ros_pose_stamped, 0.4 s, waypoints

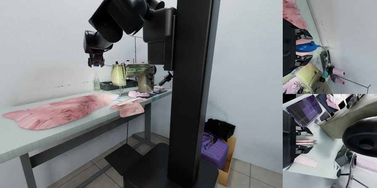R 202 -377 48, 60 44 -67, 60 -80 1, 35. L 323 279 260, 79 -43 -44, -47 -88 0, 60. Camera -513 804 298, 61 -75 -25, -77 -64 0
right_pose: {position: {x: 0.2015, y: -0.3769, z: 0.0475}, orientation: {x: -0.866, y: -0.289, z: -0.388, w: 0.122}}
right_gripper: {position: 0.0353}
left_pose: {position: {x: 0.3234, y: 0.2787, z: 0.2598}, orientation: {x: 0.822, y: -0.207, z: 0.515, w: 0.130}}
left_gripper: {position: 0.0599}

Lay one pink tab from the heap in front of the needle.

right_pose: {position: {x: 0.1194, y: -0.2791, z: 0.0759}, orientation: {x: -0.883, y: -0.271, z: -0.366, w: 0.113}}
right_gripper: {position: 0.0454}
left_pose: {position: {x: 0.3234, y: 0.2788, z: 0.2597}, orientation: {x: 0.822, y: -0.206, z: 0.515, w: 0.131}}
left_gripper: {position: 0.0596}
